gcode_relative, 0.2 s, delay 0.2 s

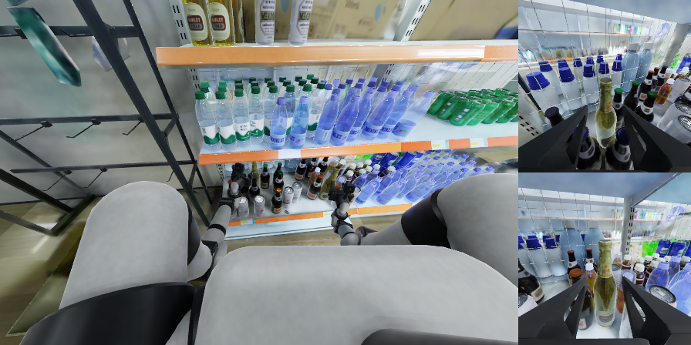R 570 -367 236, 99 -16 5, -16 -99 0, 55. L 642 122 269, 90 -42 -10, -42 -91 0, 55. Base. Camera 65 62 846, 70 0 -71, -1 -100 0

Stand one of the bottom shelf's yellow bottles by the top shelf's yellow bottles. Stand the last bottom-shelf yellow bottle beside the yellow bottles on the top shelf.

T1 G91 G1 X20.8 Y-3.0 Z6.1 A-0.4 B-1.2 C0.2 S55.8
T2 G91 G1 X10.3 Y-8.0 Z-0.1 A0.0 B-0.1 C-0.3 S56.4
